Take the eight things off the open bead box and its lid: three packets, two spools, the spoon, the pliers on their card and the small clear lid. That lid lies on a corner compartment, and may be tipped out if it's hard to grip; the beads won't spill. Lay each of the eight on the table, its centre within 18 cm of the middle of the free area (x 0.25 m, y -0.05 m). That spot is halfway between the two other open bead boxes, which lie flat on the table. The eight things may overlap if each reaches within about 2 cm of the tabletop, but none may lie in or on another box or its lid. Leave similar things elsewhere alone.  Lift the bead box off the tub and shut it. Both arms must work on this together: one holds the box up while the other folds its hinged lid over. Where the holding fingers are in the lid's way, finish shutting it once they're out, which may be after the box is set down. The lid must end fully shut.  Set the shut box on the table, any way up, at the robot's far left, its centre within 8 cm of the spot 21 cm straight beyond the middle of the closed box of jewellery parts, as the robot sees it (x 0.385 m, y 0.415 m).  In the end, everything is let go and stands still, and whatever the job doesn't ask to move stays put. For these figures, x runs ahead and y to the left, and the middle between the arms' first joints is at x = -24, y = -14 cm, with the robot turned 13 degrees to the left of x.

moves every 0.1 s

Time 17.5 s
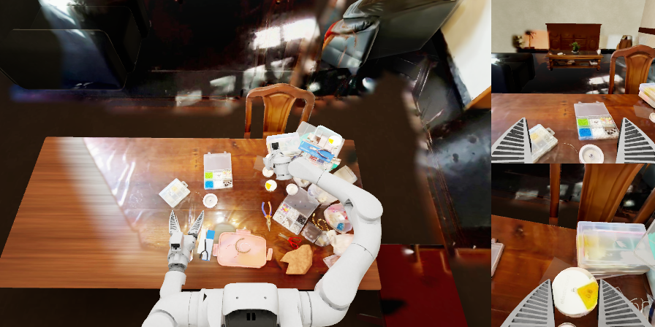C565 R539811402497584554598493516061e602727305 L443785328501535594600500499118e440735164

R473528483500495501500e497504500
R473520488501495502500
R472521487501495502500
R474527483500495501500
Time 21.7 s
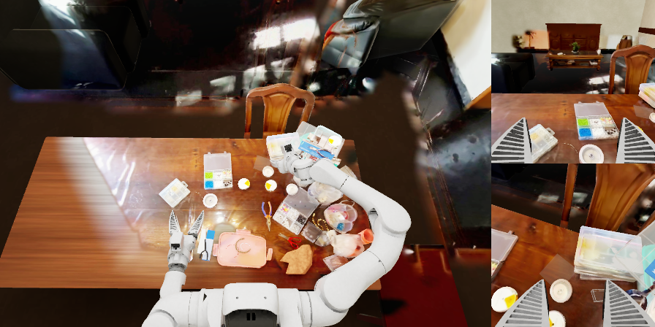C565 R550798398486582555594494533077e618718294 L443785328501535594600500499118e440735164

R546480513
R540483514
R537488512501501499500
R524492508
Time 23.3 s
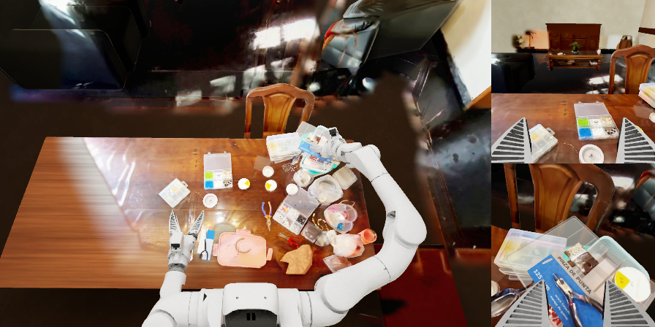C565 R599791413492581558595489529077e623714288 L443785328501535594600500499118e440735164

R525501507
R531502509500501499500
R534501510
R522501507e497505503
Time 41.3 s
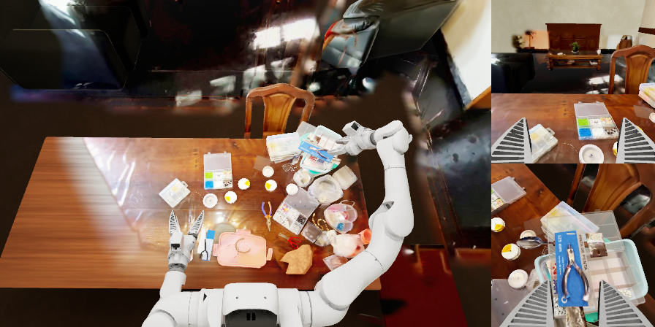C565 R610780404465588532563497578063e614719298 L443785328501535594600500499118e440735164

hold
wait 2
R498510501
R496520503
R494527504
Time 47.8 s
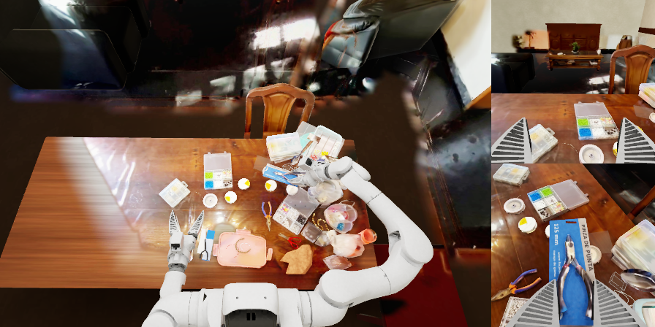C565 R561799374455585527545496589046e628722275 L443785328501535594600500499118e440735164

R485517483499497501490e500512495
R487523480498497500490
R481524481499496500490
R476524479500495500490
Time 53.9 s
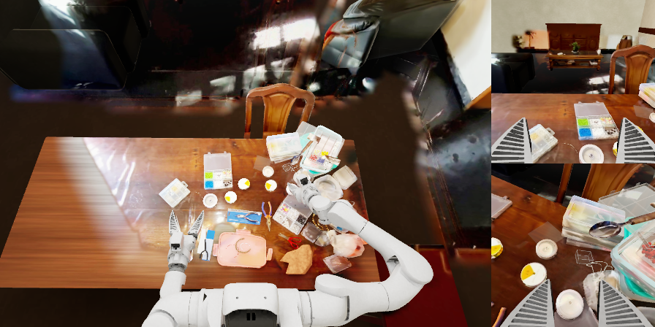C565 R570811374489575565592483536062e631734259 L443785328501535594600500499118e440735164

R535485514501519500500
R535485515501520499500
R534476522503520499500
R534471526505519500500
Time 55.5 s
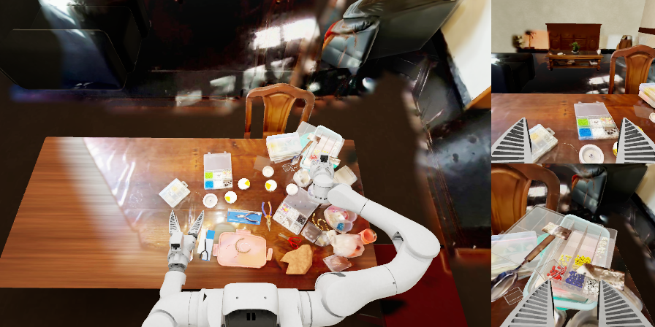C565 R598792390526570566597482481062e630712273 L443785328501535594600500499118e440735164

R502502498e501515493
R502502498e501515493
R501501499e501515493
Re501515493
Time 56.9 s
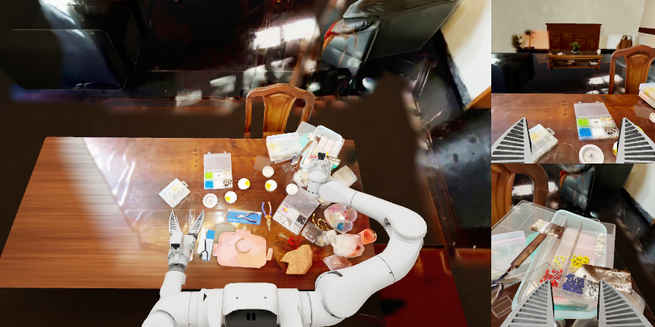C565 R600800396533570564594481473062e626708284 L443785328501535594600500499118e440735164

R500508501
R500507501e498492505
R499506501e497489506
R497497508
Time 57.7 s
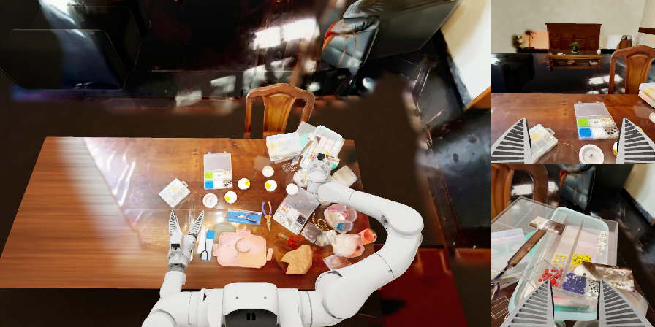C565 R601804396533570563594480473062e625706286 L443785328501535594600500499118e440735164

R498503499e498492504
R496495505
R499499502
R501502499500500500495
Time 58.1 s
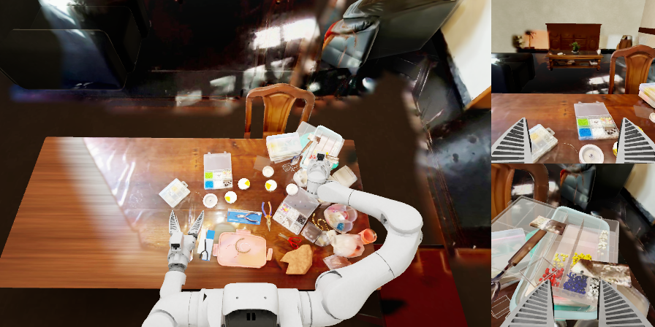C565 R600803396532570564594481473062e624704286 L443785328501535594600500499118e440735164

R500502499500500500495
R500501499500500500491
R500500500500500500491
R500500500500500500491
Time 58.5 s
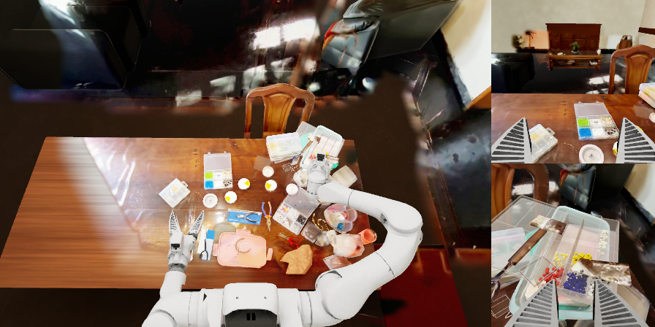C565 R600804396532570564594481473048e624704287 L443785328501535594600500499118e440735164

R500500500500500500491
R500500500500500500491
R500500500500500500491
R500500500500500500495
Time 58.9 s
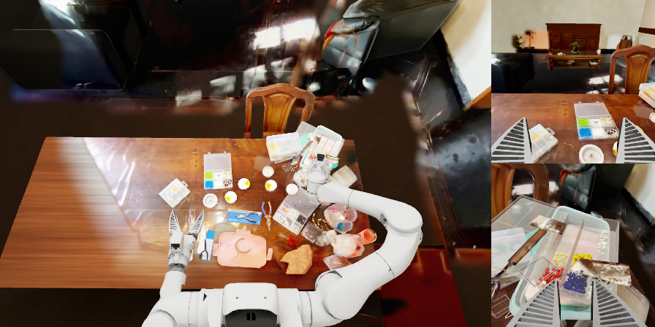C565 R600803396532570564594481473044e624704286 L443785328501535594600500499118e440735164

R500500500500500500495
R498486499500500500495
R496472497500500500506
R487462492
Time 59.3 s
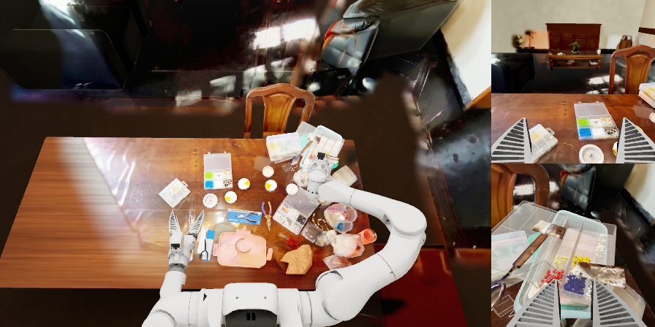C565 R599797395532570564594481473044e625701286 L443785328501535594600500499118e440735164

R478459488
R484474492
R492479506
R499494503
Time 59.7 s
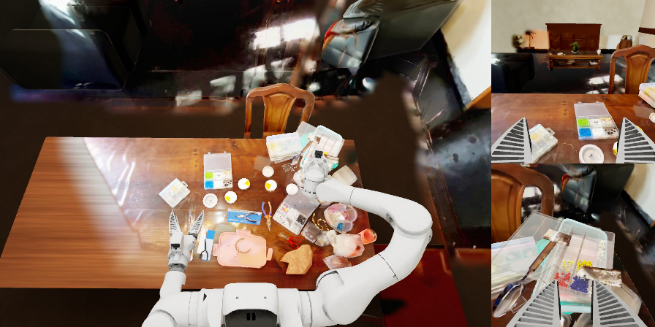C565 R594789392532570564594481473044e624693287 L443785328501535594600500499118e440735164

hold
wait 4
R485503501500498501500
R470507502500496502500
R464510501500495502500
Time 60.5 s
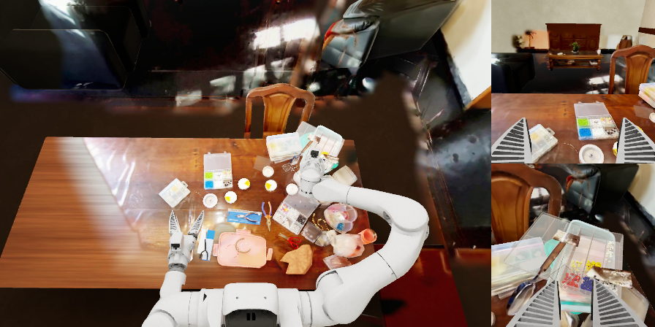C565 R587789393530570565595482476044e622692289 L443785328501535594600500499118e440735164

R463512501500495502500e484491520
R462512501500495502500e481489521
R463508503500494501500
R463510502500494502500
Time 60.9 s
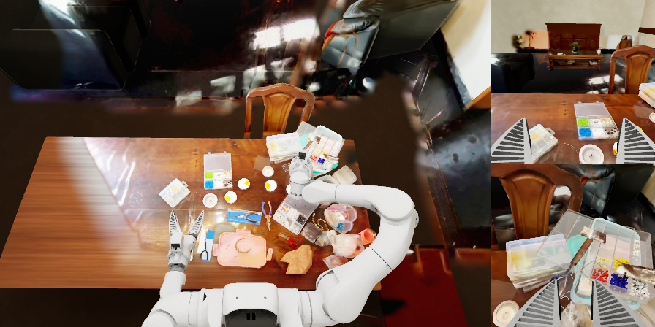C565 R573793394523570567597485482044e615690297 L443785328501535594600500499118e440735164

R462512502500495502500
R464512502500495502500e478495519
R465515501500495502500e476493519
R465513504501495502500
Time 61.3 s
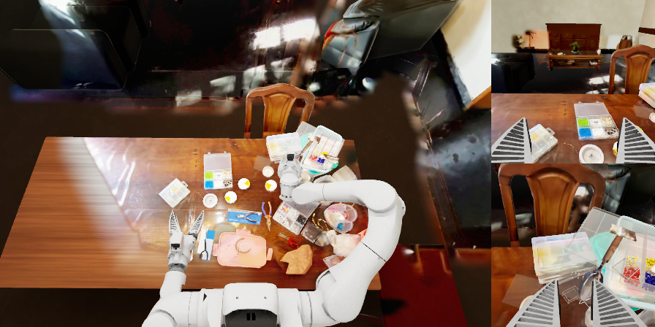C565 R559797395517570569599488489044e608690304 L443785328501535594600500499118e440735164

R466515503500495502500
R466520501500495502500
R467523500500494502500e477505516
R467523501500494502500e475504515
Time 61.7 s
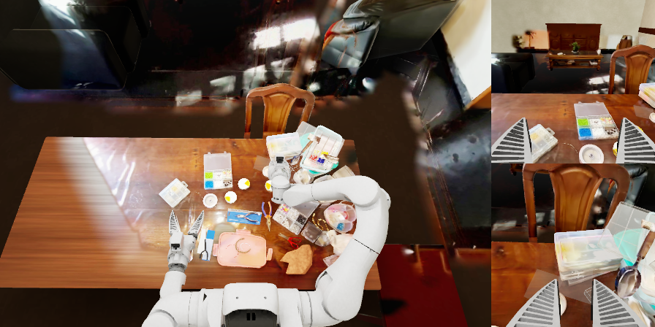C565 R546804396510571570599490496044e600693309 L443785328501535594600500499118e440735164

R470523502500495502500
R471527501500495502500
R472528500500495502500
R471528500500495502500e480517510
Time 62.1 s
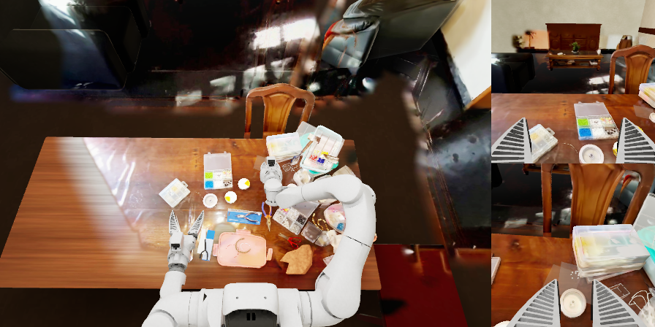C565 R537812397505570571600492501044e594698313 L443785328501535594600500499118e440735164

R470528500500494502500e479517510
R473529499500495502500
R475530499500495502500
R473530499500495502500
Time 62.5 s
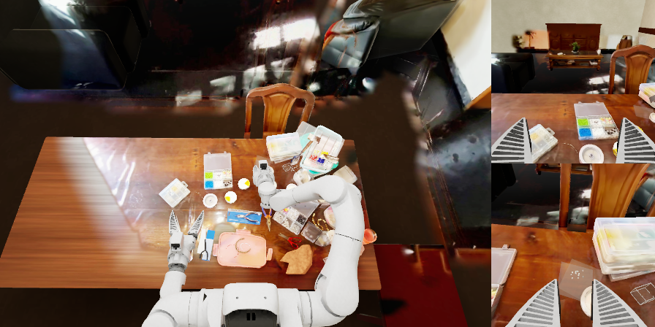C565 R525824398498570571600495508044e586706316 L443785328501535594600500499118e440735164

R471528500500495502500
R470528500500494502500
R470529499500494502500
R471529498500495502500
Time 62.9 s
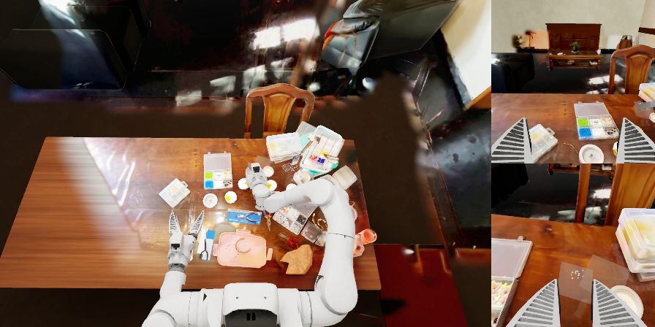C565 R515834400491569572599497515044e580716317 L443785328501535594600500499118e440735164

R474532497500495502500
R477535497500495502500
R480534496500496502500
R489526495
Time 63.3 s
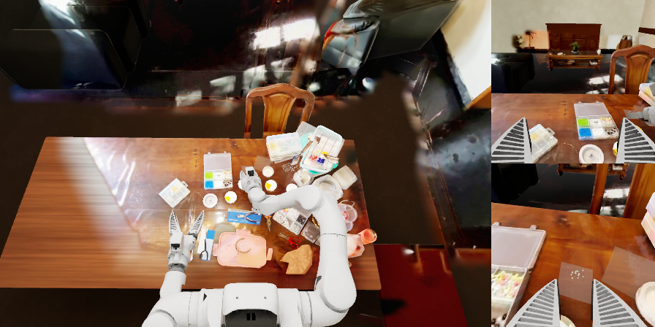C565 R507845400486568572598500520044e575726316 L443785328501535594600500499118e440735164

R495518496
R498512497
R498510497
R498507497499499500516
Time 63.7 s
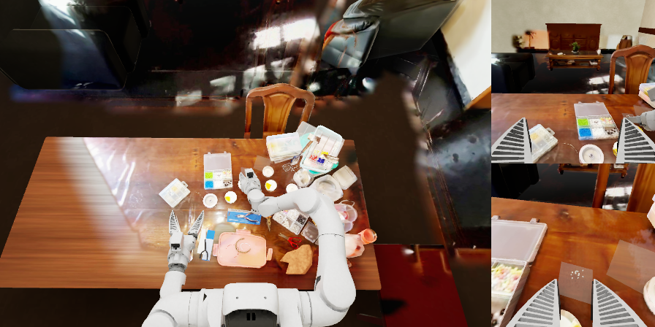C565 R506849400486568571598500520046e574730315 L443785328501535594600500499118e440735164

R499504498499499499516
R499497498500499500510
R499490499e507496500
R501477501
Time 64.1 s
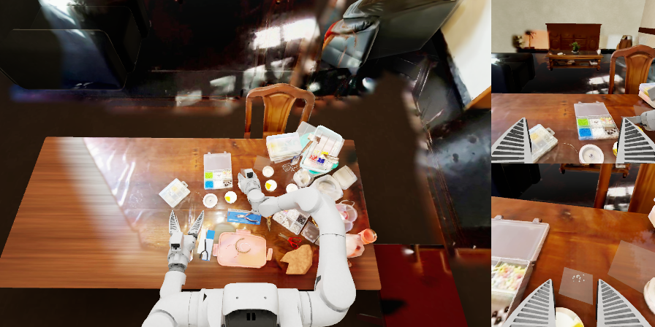C565 R506847399485569571598500521057e575729315 L443785328501535594600500499118e440735164

R501469501
R499477502
R499490502
hold
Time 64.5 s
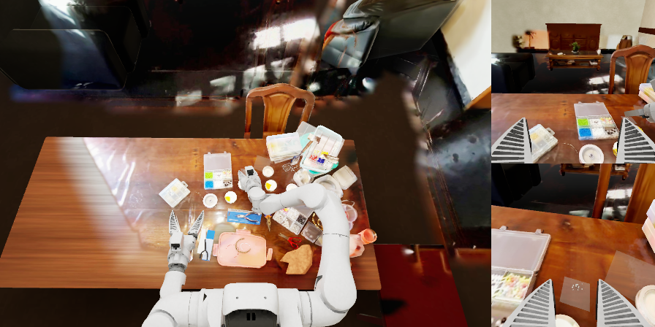C565 R506840399485569571598500521057e578722316 L443785328501535594600500499118e440735164

hold
hold
R517486499498496498500
R535471500496493496500
R547461504496491496500
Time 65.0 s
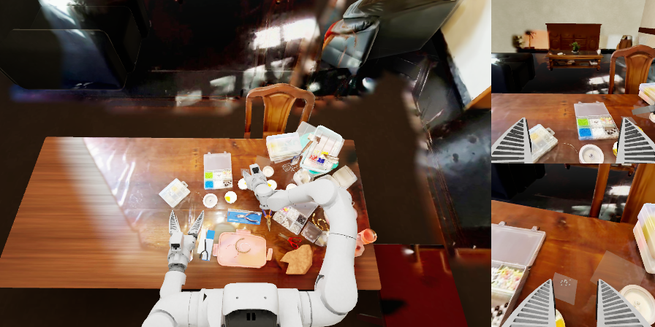C565 R515834398482572567596498528057e586713316 L443785328501535594600500499118e440735164

R546458505497491496500
R547459505497491496500e542456482
R545459505497491496500e540461478
R550461504496492496500
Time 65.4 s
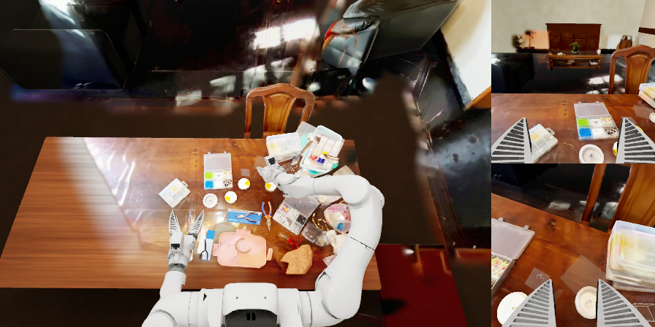C565 R533819398478577560591494541057e601695309 L443785328501535594600500499118e440735164

R547460503496491496500
R546459504497491496496
R546458505497492496500e524476474
R547459505497492496500e523483474
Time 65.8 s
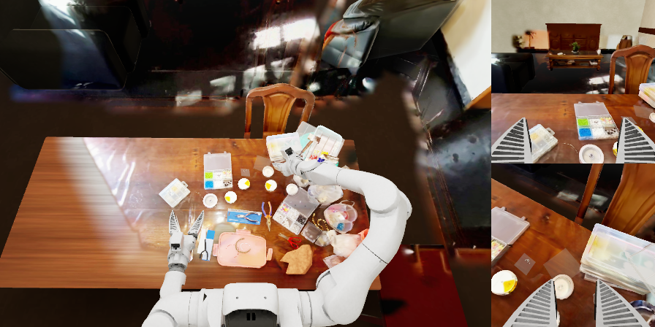C565 R550805398475582551584492553054e610682300 L443785328501535594600500499118e440735164

R548460504496492496500
R551465503496491496500
R551466504497491496500e513495483
R547476503497493496500e513505487
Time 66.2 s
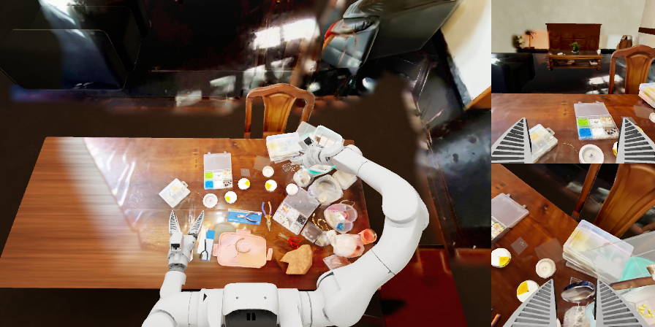C565 R569791399473586543575491565054e615678293 L443785328501535594600500499118e440735164

R541485502497495497500
R538490500497495498500
R525494500498497498500
R525497501499497498500e505511498
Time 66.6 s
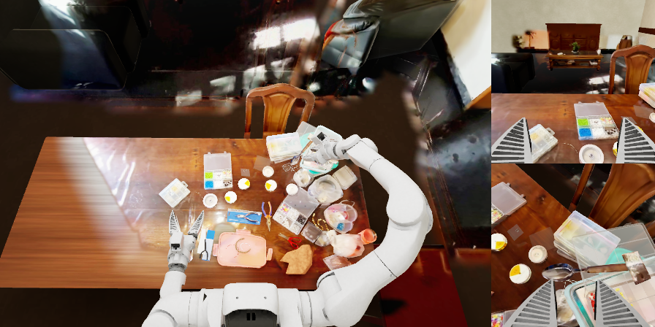C565 R582787399474588539570490570054e617679291 L443785328501535594600500499118e440735164

R532499500498494498500e506515499
R539502498496495498500
R524502499497497499500
R525504498498497498500
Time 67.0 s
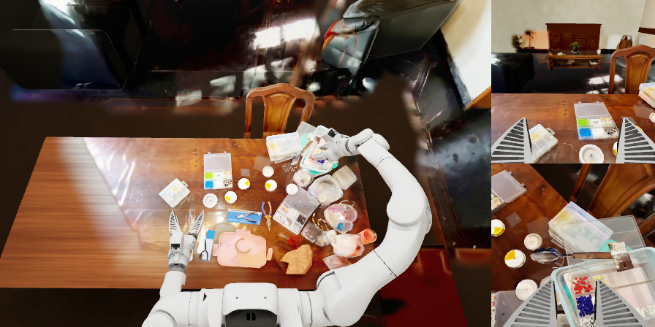C565 R593786399473590534566491575054e618683291 L443785328501535594600500499118e440735164

R533505497497495497500e502516503
R536504498497494497500e501519505
R525506497497497499500
R520505498498497499500
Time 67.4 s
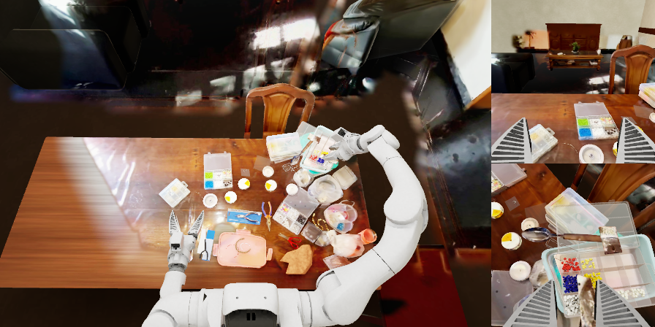C565 R605786399474592530561492579054e618687293 L443785328501535594600500499118e440735164

R519503499498496498500
R518503499498497498500
R514504499498498499500
R511503498499498499500
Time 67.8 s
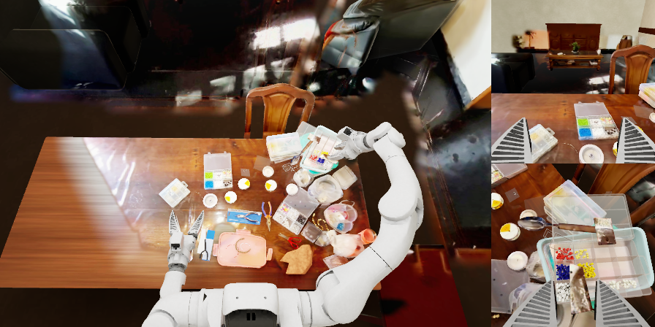C565 R611786399475593527558492581054e617690295 L443785328501535594600500499118e440735164

R509503498
R508503498499498499500
R508504498
R506503498
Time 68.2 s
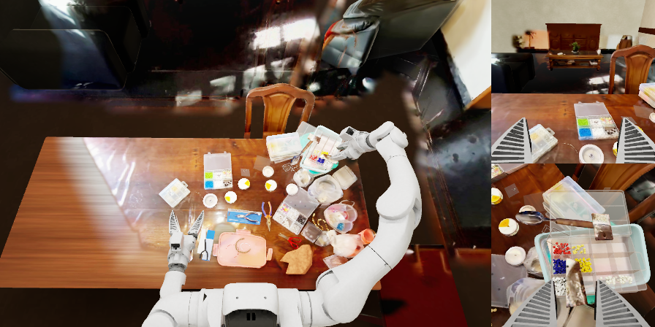C565 R614786399475593527557492582054e617691295 L443785328501535594600500499118e440735164

R505502498499498500500
R506502498
R505503498
R502503498
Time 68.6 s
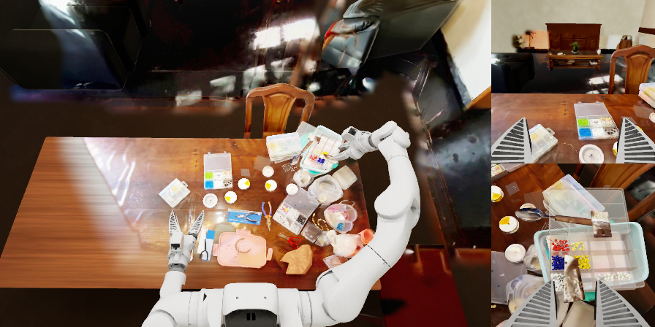C565 R616786399475593526556492583054e617693296 L443785328501535594600500499118e440735164

R500502499
R500502499
R500502498
R500502499
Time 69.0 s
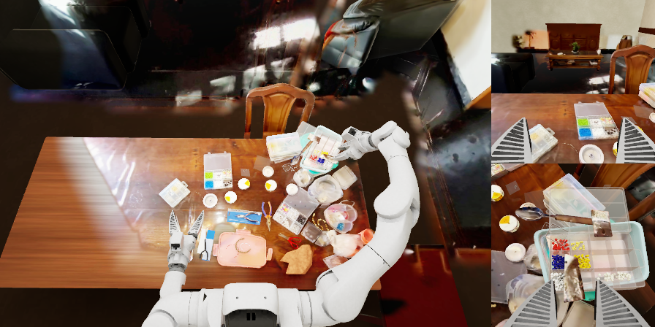C565 R616787399475593526555492583054e616693296 L443785328501535594600500499118e440735164

hold
hold
hold
hold
R498511502499502501500
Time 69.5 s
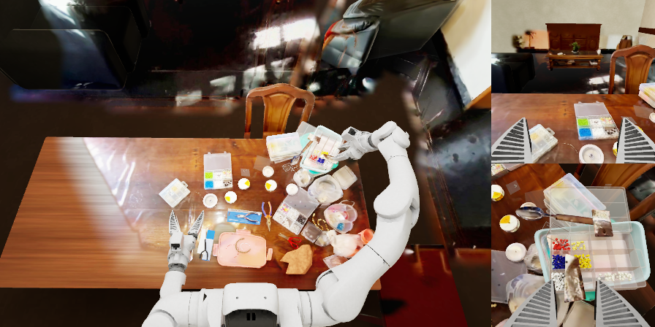C565 R616787399475593525555492583054e616693296 L443785328501535594600500499118e440735164

R496523504499505503500
R496531503498506504500
R498532503498507503500
R499525500499504502500
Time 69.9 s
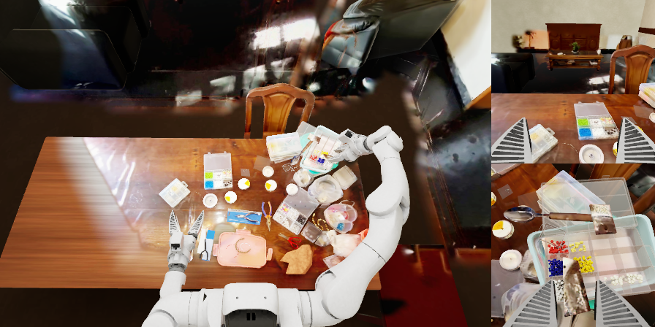C565 R614797401472592526561496579054e614701299 L443785328501535594600500499118e440735164

R500517499
R500509501
R500506502
R499505502
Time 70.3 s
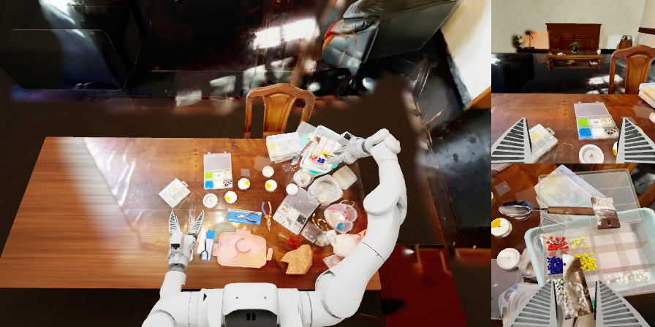C565 R614801401472592526562497579054e614703299 L443785328501535594600500499118e440735164

R499504501
R499504502
R498504502
R499503501
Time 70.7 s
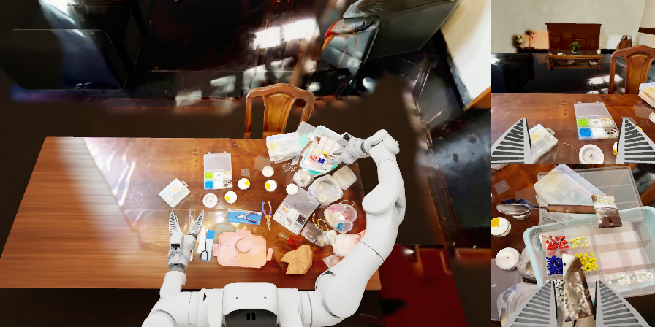C565 R614803401472592526562497579054e614704300 L443785328501535594600500499118e440735164

R499502501
R499501501
hold
hold
hold
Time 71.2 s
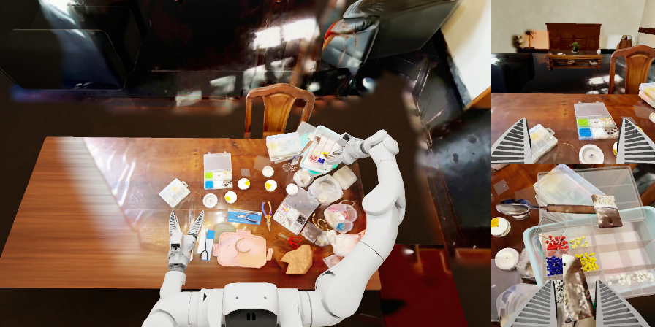C565 R614803401472592526562497578054e614705300 L443785328501535594600500499118e440735164

R500500501500501500495
R500500501500500500495
R500500500500500500491
R500500500500500500491
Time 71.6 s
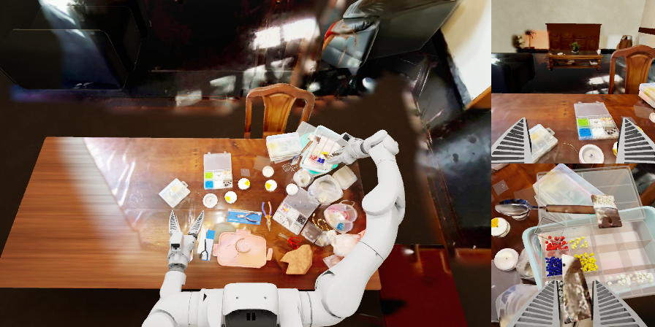C565 R614803401472592526562497578045e614705300 L443785328501535594600500499118e440735164

R500500500500500500491
R501499501500500500491
R501499501500500500491
R499501500500500500491
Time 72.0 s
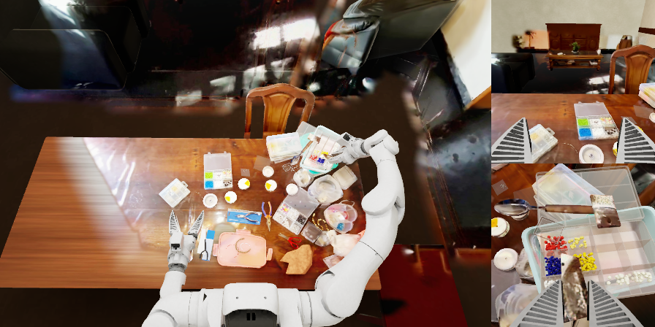C565 R614803401472592526562497578033e614705300 L443785328501535594600500499118e440735164

R499501499500500500491
R500500500500500500495
R501499500500500500495
R499485499500500500495
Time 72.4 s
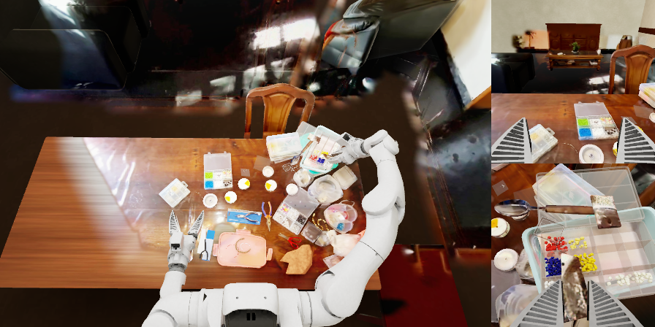C565 R613803401472592526562497578032e614703299 L443785328501535594600500499118e440735164

R496472497500500500506
R488462492
R479459488
R486471493e508480488
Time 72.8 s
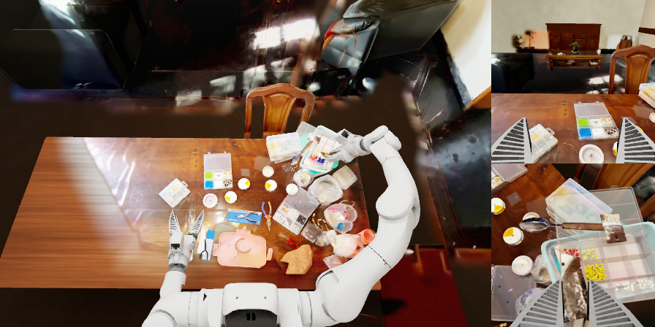C565 R607790398472592526562497579033e617693295 L443785328501535594600500499118e440735164

R498487500e503497495
R503499499
R502502498
R502502498
R501502498
R501501498
